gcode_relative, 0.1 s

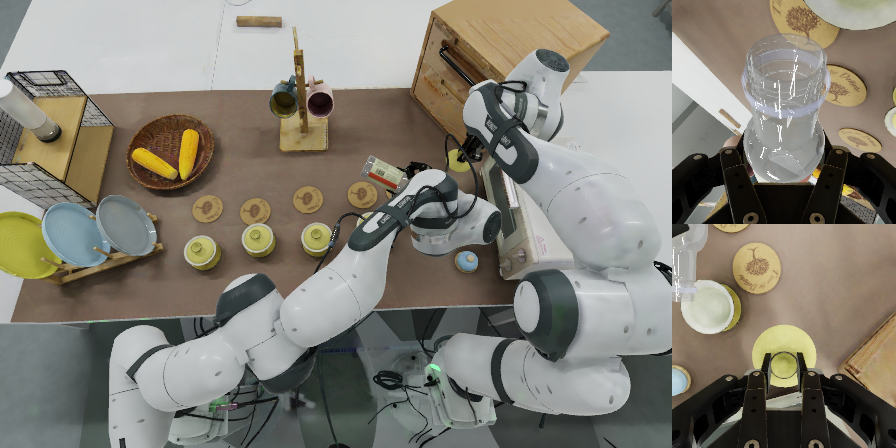R 554 -399 180, 5 17 -98, 96 -29 0, 29. L 501 -212 144, 68 41 -60, -73 45 -51, 63. Camera 12 -26 1025, 38 -2 -92, -4 -100 0

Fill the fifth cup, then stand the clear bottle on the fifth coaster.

T1 G91 G1 X0.0 Y0.0 Z0.0 A0.0 B0.0 C0.0 S0.2
T2 G91 G1 X0.0 Y0.5 Z0.0 A0.0 B0.1 C0.0 S22.9
